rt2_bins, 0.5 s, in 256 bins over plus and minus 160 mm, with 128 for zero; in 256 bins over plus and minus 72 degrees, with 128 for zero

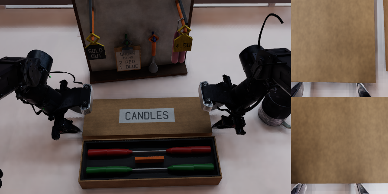R 429 -172 25, -2 50 -86, 100 4 0, 57. L 415 193 23, 4 -50 -87, -100 -6 -1, 57. Camera 4 -1 721, 58 2 -82, 2 -100 -1

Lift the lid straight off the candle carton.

0 128 128 123 128 128 128 93 128 129 123 128 128 128 96
